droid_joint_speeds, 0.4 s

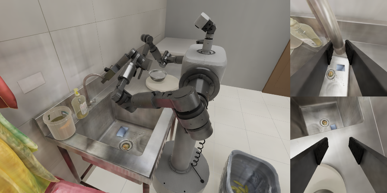R joints 165 -71 -117 -92 70 121 -22, 499 -205 493, 22 36 -91, 96 -26 13, 45. L joints -149 -111 159 -80 -5 110 -78, 642 45 548, 69 12 -71, 16 -99 -1, 24. Camera 9 804 1052, 31 -76 -56, -93 -38 0

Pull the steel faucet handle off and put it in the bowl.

[-0.01, -0.52, -0.71, 0.45, -0.95, -0.77, 0.52, 0.52, 0.00, 0.00, 0.00, 0.00, 0.00, 0.00, 0.00, 1.00]
